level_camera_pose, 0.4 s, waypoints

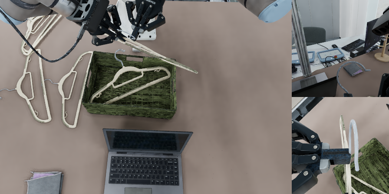R -51 471 427, 67 74 9, -43 48 -76, 5. L -11 423 391, -42 47 -78, -88 -1 47, 3. Camera 824, 5 91 42, 100 -5 0
R487618357567574509457548424005 L497606348458547422412499547003

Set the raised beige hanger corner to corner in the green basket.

R487618357567574509457548424000 L497606348458547422412499547036
